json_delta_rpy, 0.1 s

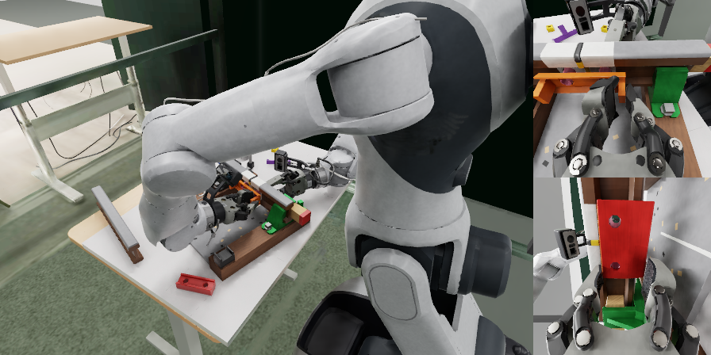R 298 24 81, 52 85 -3, 1 -4 -100, 53. L 301 95 90, -25 -93 -26, -97 26 0, 8. Camera -114 660 698, 44 -67 -60, -83 -55 0

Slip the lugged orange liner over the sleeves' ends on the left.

{"right": {"grip": 0.10}, "left": {"position": {"x": -0.3, "y": -2.2, "z": 0.0}, "grip": 0.00}}
